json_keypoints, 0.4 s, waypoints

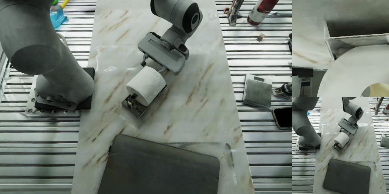R 290 66 69, -63 -74 -24, 76 -65 0, 54. Camera 279 -318 709, -1 38 -92, 100 0 -1
{"arm": {"points": [365.9, 154.6, 97.8, 262.2, 90.1, 68.8, 318.2, 42.1, 68.9]}}

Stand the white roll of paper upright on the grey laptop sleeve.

{"arm": {"points": [353.7, 141.4, 94.3, 250.6, 76.5, 62.8, 308.9, 28.0, 62.9]}}
